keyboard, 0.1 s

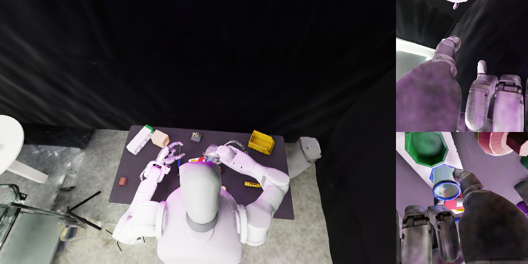R 68 1314 534, 0 100 1, 64 1 -77, 37, tips -46 -73 199, -46 -122 200, -25 -78 97, -4 -80 91, 14 -84 82. L -107 1115 514, 98 7 20, -18 -13 97, 50, tips -48 73 195, -47 134 196, -22 83 95, -3 85 90, 15 90 78. Camera 1357, -1 87 50, 100 1 0

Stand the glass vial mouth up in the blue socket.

R> z23 thumb -1 2 0 index 0 -1 0 L> z4
